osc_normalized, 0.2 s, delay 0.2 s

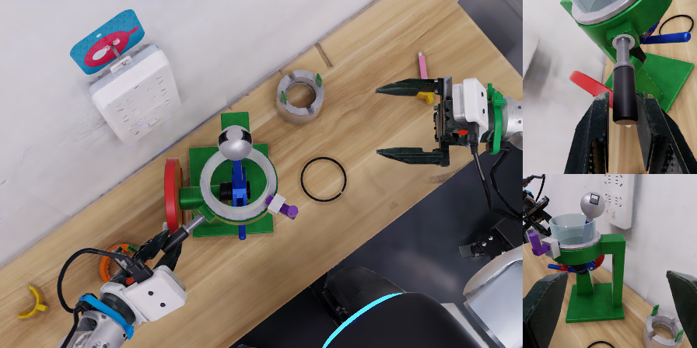R 226 -206 247, 61 79 -4, 79 -61 -1, 70. L 272 96 182, 31 -85 -43, -87 -7 -50, 16. Camera 127 59 1050, 17 -12 -98, -60 -80 0

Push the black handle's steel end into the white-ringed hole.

[0.000, 0.000, 0.000, 0.000, 0.000, 0.000, -0.76, 0.001, -0.021, 0.000, 0.000, 0.000, 0.000, 0.99]
